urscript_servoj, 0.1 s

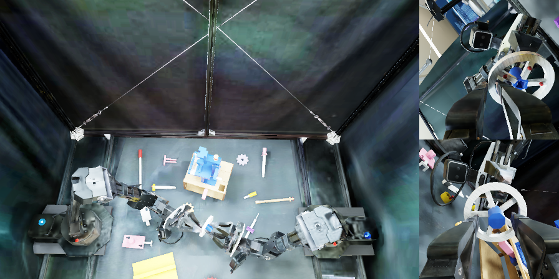R joints 19 25 50 -141 83 112, -13 -19 121, 32 94 8, 47 -23 86, 39. L joints 19 22 47 -129 78 -65, -20 20 150, -52 -85 6, 54 -38 -75, 9. Camera -214 21 1231, 45 -3 -89, 0 -100 3
servoj([0.3300, 0.4447, 0.8651, -2.4675, 1.4564, 1.9513]) # right
rq_move(88) # right
servoj([0.3401, 0.3853, 0.8131, -2.2433, 1.3698, -1.1316]) # left
rq_move(217) # left

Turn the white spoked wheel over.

rq_move(81) # right
rq_move(255) # left
